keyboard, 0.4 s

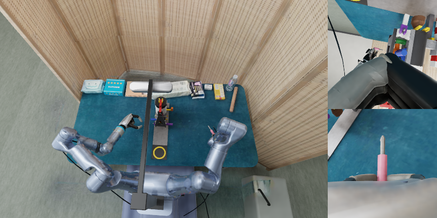R 346 1187 414, -55 76 36, 80 35 48, 14, tips -9 104 113, -23 115 143, -29 85 92, -45 83 82, -60 78 70. L -148 1104 460, 92 39 -2, -5 17 98, 30, tips -2 93 115, 16 118 144, 19 65 66, 34 65 59, 50 71 53. Camera 1322, 0 89 46, 100 0 0

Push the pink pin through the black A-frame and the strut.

R> a32 r17 w24 k2 q7 j3 x14 L> d1 f1 w5 k6 q4 l3 z5
